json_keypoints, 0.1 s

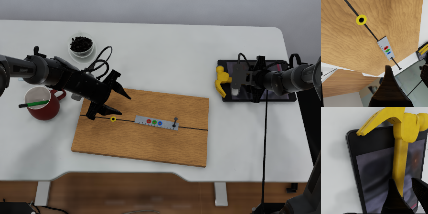R 465 -343 49, 49 1 -87, 87 -8 49, 34. L 334 71 124, -1 -64 -77, 76 -50 41, 45. Camera -10 -8 844, 42 -4 -91, -1 -100 4
{"right": {"points": [405.4, -344.2, 152.9, 441.2, -340.8, 35.3, 487.9, -345.3, 61.7]}, "left": {"points": [334.6, 148.3, 215.6, 358.5, 54.8, 137.3, 309.0, 87.3, 110.4]}}

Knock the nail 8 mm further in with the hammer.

{"right": {"points": [407.3, -344.4, 145.4, 441.5, -341.6, 27.4, 487.8, -345.8, 52.5]}, "left": {"points": [334.8, 148.1, 215.7, 358.6, 54.7, 137.3, 309.2, 87.3, 110.4]}}
